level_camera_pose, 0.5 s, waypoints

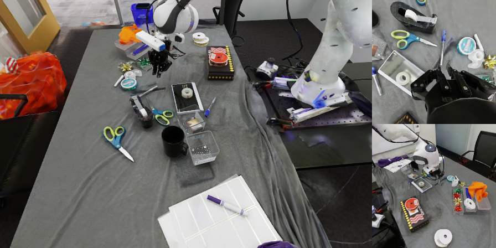R -139 592 764, -26 94 -23, -73 -3 69, 27. Camera 679, 0 79 61, 100 0 0
R465648441474594477427497569027

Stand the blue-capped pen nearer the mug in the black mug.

R461652439472592472429500571028
